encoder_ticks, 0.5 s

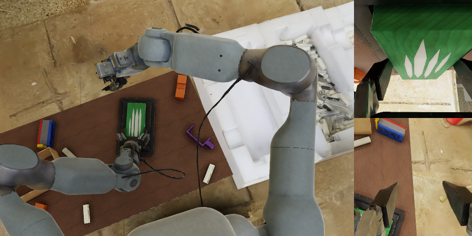R joints 38 69 -88 75 63 -12 -32, 601 100 428, 20 62 -76, 96 4 29, 56. L joints 160 67 -69 -104 68 27 48, 482 43 198, 67 -21 -71, 30 95 0, 70. Camera 98 -5 1447, 29 -9 -95, -29 -96 0
2481,2832,1048,2906,2762,1914,1683,56,3867,2813,1264,867,2820,2356,2597,70

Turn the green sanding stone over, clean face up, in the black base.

2476,2789,1036,2964,2721,1957,1730,86,3826,2780,1253,818,2802,2340,2583,28
